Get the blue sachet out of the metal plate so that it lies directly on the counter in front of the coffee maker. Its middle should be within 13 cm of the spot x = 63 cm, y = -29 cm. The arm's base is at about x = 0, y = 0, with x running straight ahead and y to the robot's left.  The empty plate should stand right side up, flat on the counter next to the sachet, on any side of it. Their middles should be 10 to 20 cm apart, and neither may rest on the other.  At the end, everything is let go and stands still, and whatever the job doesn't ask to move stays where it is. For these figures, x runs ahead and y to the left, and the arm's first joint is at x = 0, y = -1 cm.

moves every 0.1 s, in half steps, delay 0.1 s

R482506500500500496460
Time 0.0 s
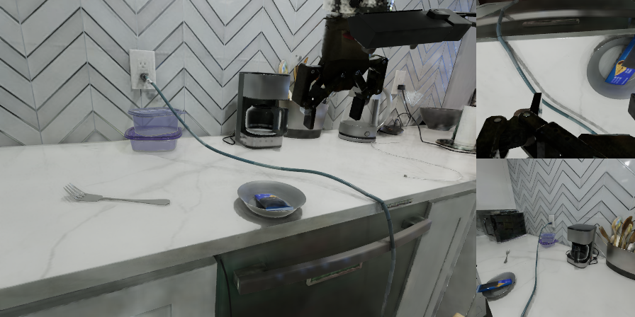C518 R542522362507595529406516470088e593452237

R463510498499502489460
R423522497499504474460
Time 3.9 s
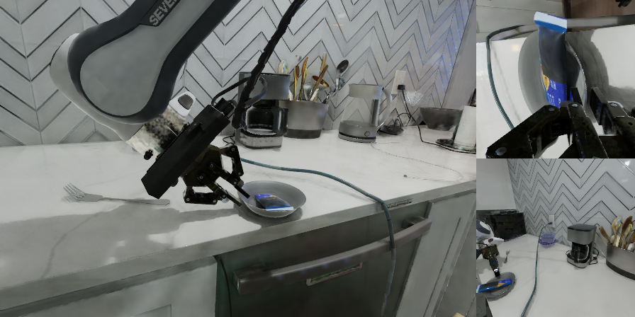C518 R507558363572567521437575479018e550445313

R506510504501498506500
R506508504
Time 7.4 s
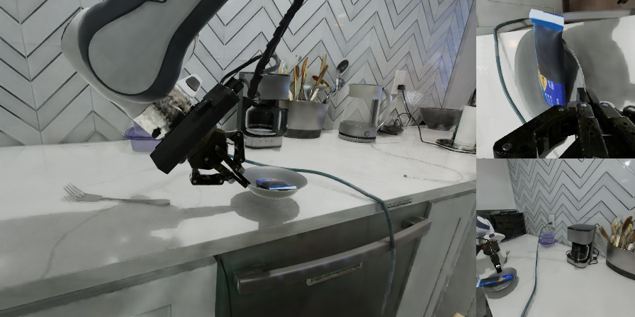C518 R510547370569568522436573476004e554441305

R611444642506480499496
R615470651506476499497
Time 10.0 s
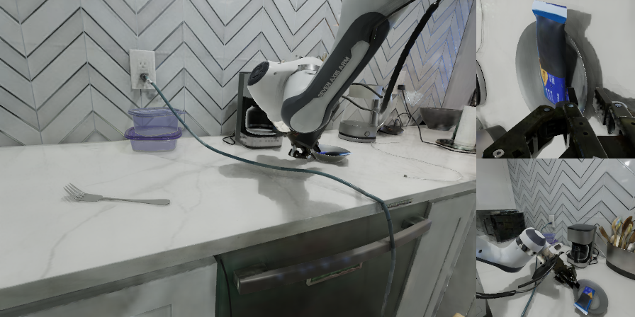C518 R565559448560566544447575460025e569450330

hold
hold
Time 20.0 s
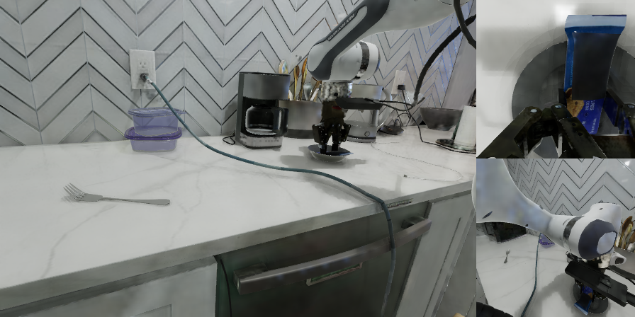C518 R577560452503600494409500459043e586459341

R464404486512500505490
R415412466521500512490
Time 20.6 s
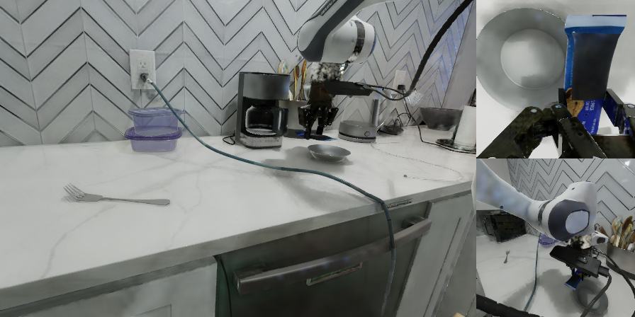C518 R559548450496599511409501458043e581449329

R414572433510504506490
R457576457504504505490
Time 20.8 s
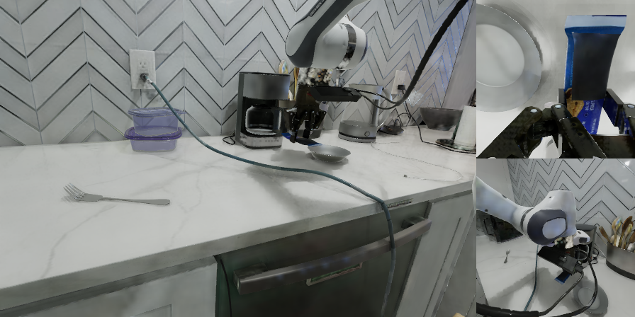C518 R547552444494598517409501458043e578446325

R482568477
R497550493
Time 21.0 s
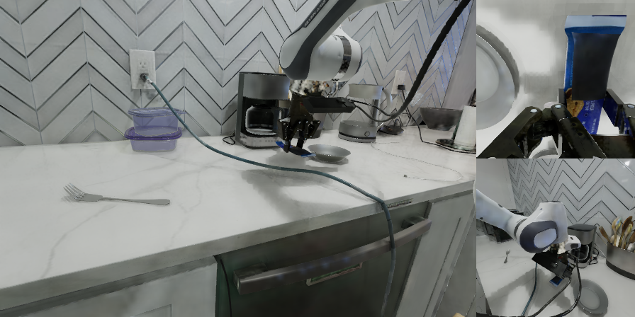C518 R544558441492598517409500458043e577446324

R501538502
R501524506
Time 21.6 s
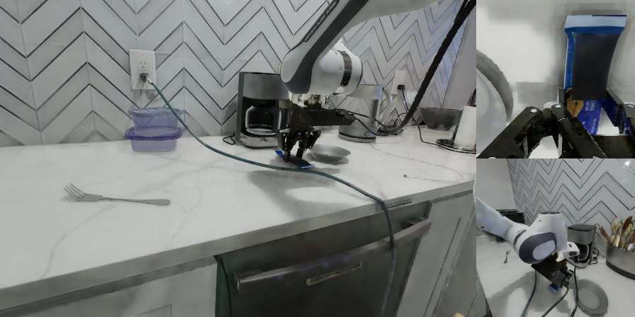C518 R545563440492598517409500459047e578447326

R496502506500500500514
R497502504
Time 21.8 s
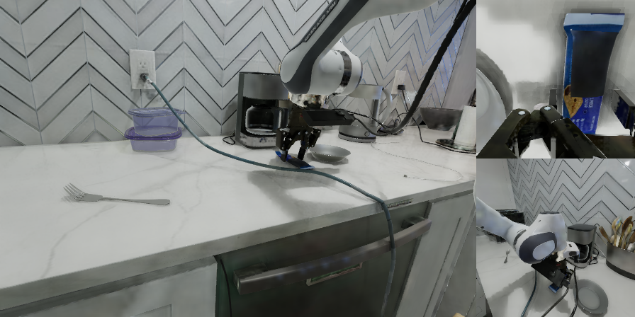C518 R545563440492598518409500459064e577447326

R497500504
R498500505
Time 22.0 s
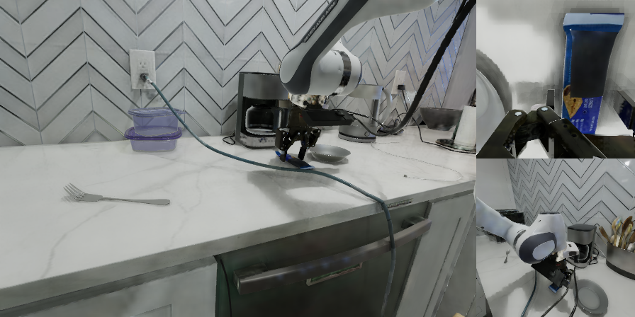C518 R545563440492598518409500459064e577447326

R498500505
R500500504
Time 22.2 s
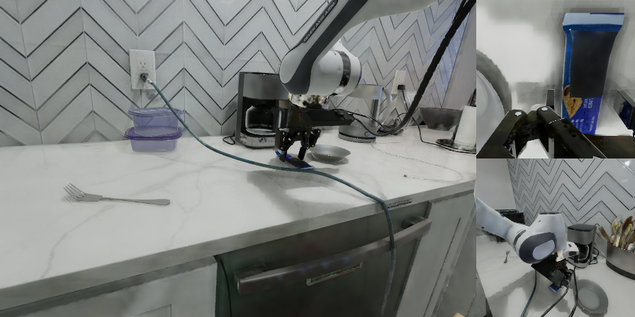C518 R545563440492598518409500459064e577447326

hold
hold
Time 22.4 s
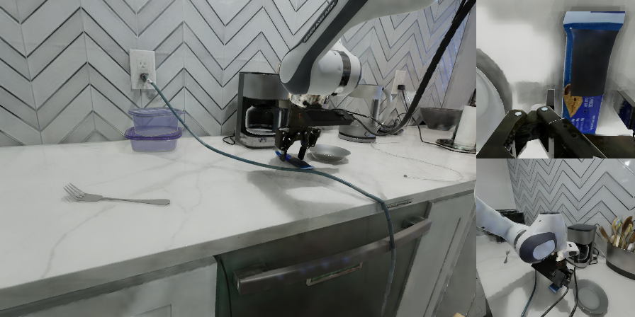C518 R545563441492598518409500459064e577447326

hold
hold
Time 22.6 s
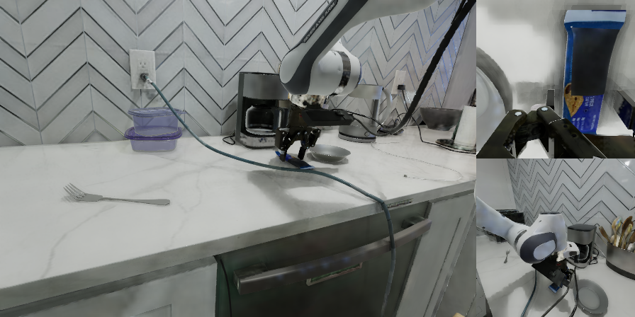C518 R545563441492598518409500459064e577447326

hold
hold
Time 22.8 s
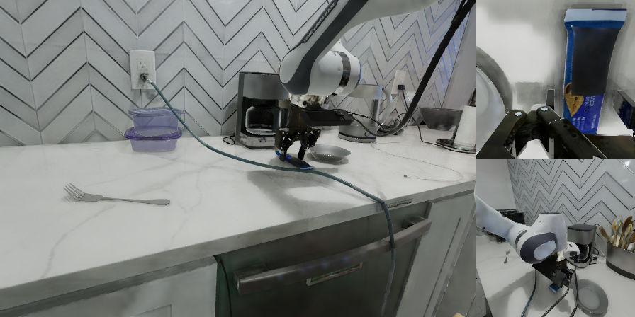C518 R545563441492598518409500459064e577447326

hold
R499484498
R499468498
R500438496500500500524
R503412488497500499524
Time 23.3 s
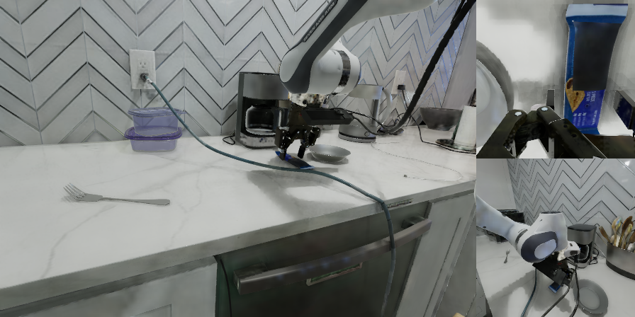C518 R545562442492598519409500459066e577447326

R506382475497500499520
R508362465498498501511
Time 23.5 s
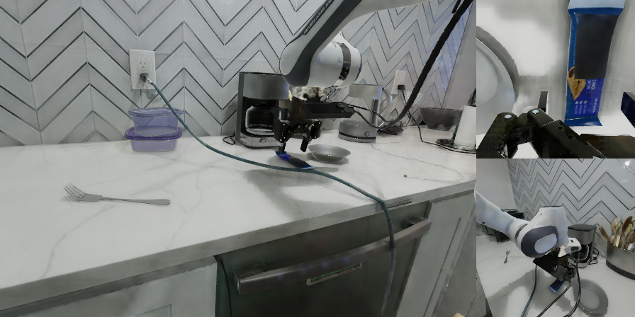C518 R545554443493598519408501460086e576445323

R509364458
R511376455496496502500
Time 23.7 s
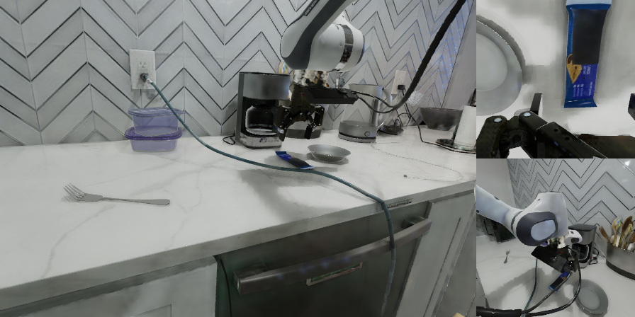C518 R546544442493598520408501461088e575443318

R510406457496496502500
R507432463496494502500
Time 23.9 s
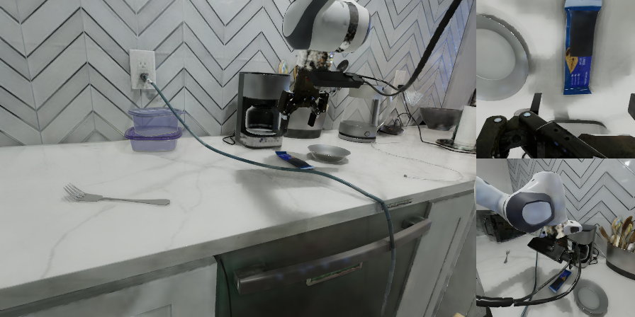C518 R547537441493598520408502461088e574441315

R504462471495494503500
R500482478495494503500
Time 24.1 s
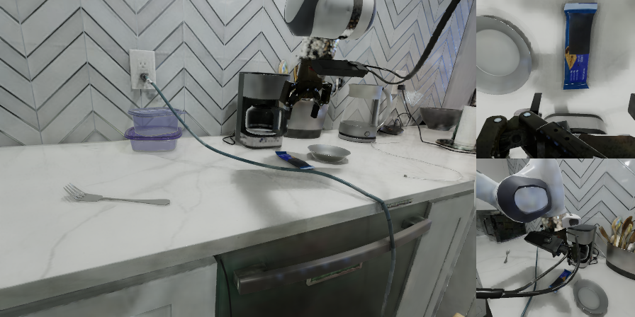C518 R547531439494598520408502461088e573440311

R499494480495494503500
R498498483495494504500
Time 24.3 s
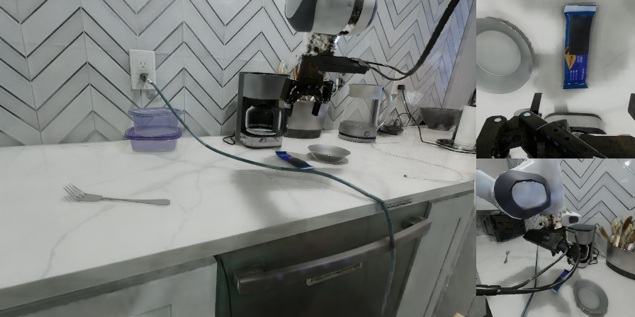C518 R548531439494598519408502461088e573440311

R497498484497494504500
R497496484497496504500
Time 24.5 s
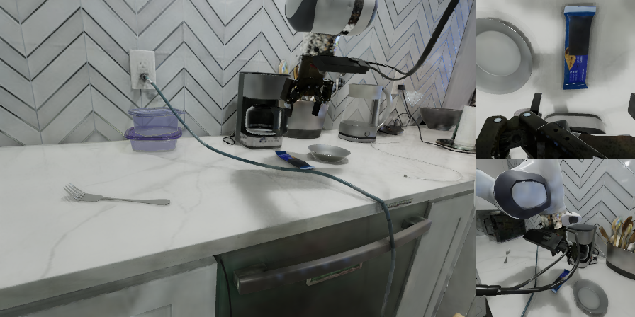C518 R547531438494598519408502461088e573440311

R497496486
R498496487
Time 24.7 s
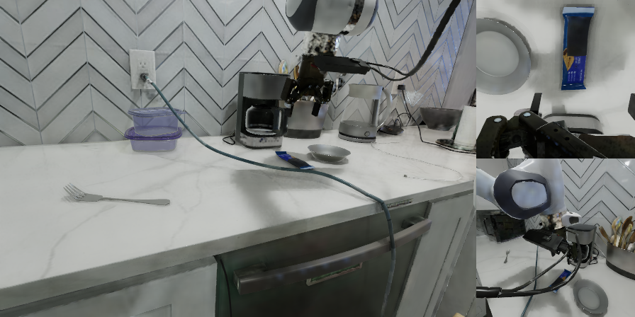C518 R547531438492598518409500460088e573440310

R499498489
R501500493
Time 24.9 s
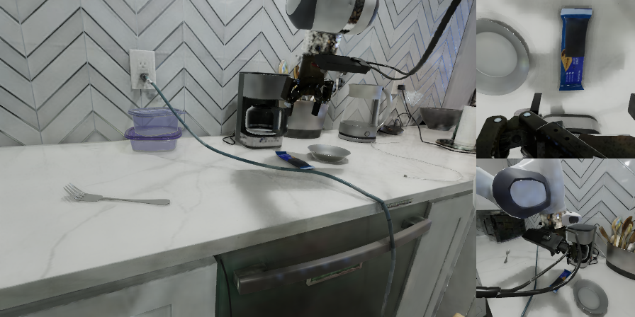C518 R547530437492598518409500459088e573440310

R502502495
R503502496
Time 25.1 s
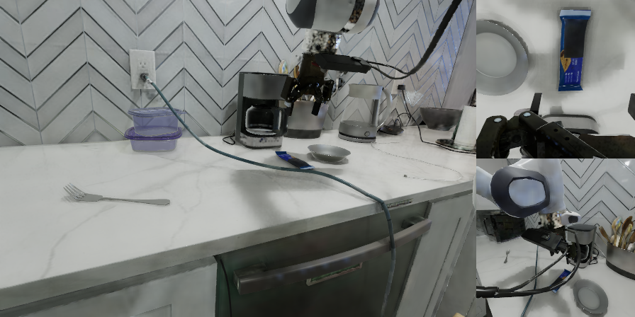C518 R547530437492598518409500459088e573439310

hold
hold
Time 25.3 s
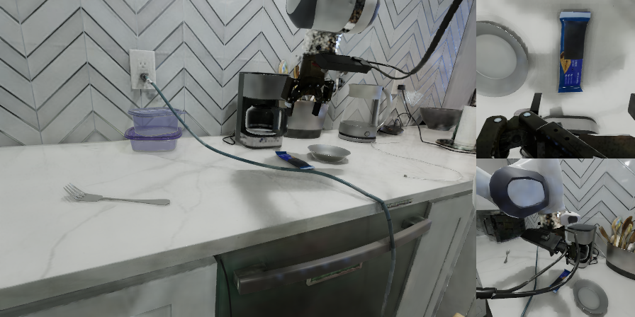C518 R547530436492598518409500459088e573439309

hold
hold
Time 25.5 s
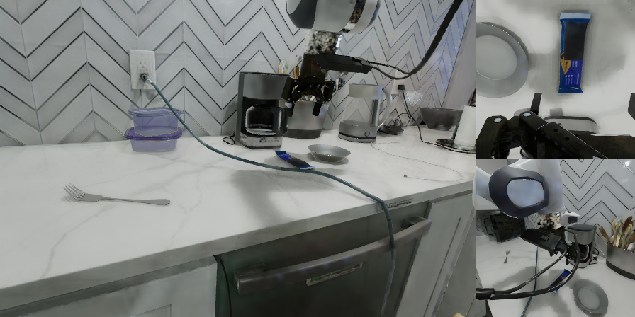C518 R547531436492598518409500459088e573439309

hold
hold
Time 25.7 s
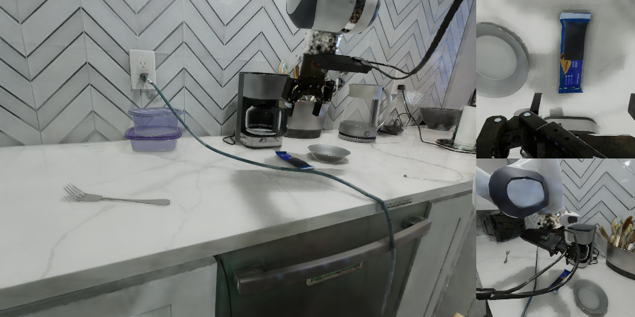C518 R547531436492598518409500459088e573439309

hold
hold
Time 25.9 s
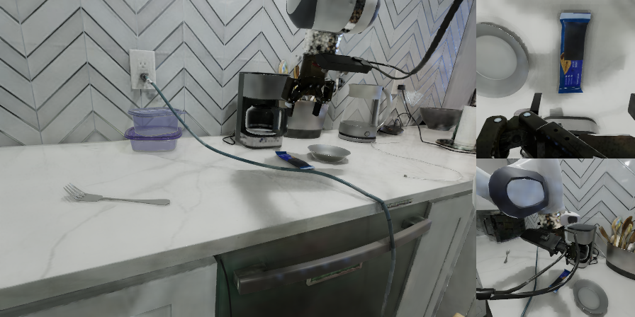C518 R547531436492598518409500459088e573439309

hold
hold
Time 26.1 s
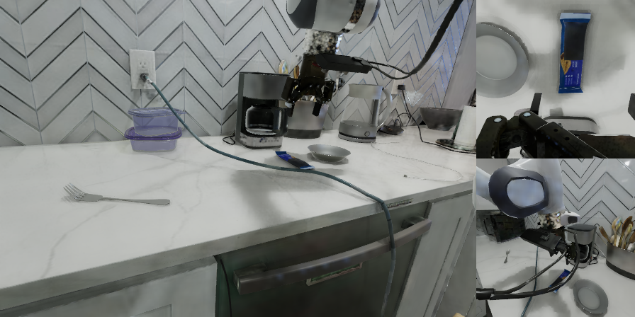C518 R547531436492598518409500459088e573439309

hold
hold
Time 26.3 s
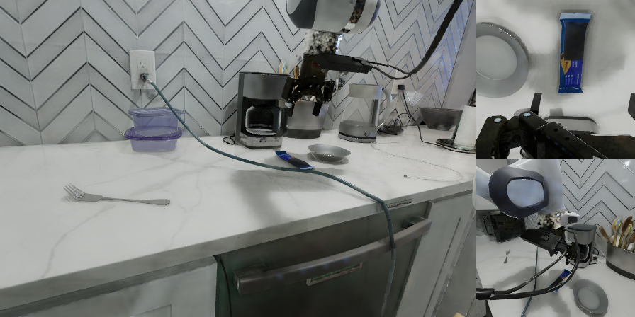C518 R547531436492598518409500459088e573439309

hold
hold
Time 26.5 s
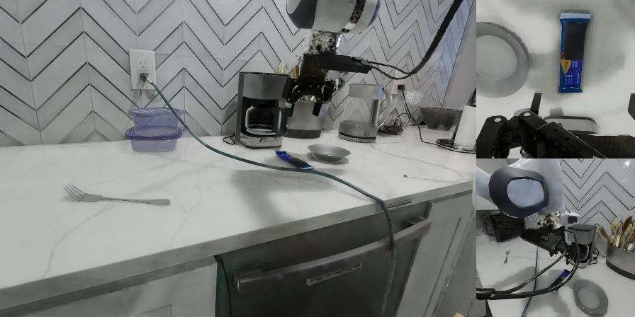C518 R547530436492598518409500459088e573439309

done
